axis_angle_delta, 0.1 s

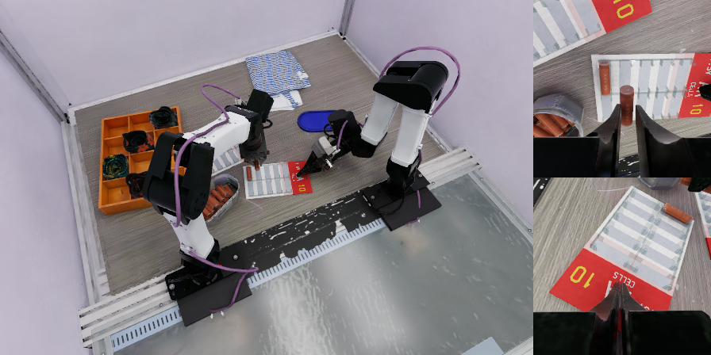R 165 -65 21, -7 96 -27, 96 14 25, 0. L 233 55 82, 34 -19 -92, -29 -95 9, 14. Camera -265 248 873, 47 -21 -86, -42 -91 0

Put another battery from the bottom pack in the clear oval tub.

right position: -1.3 -1.3 -2.4; rotation: -0.59 0.76 -0.27 6.4
left position: -1.5 5.6 3.4; rotation: -0.31 -0.25 0.92 12.0; gripper: 0.0
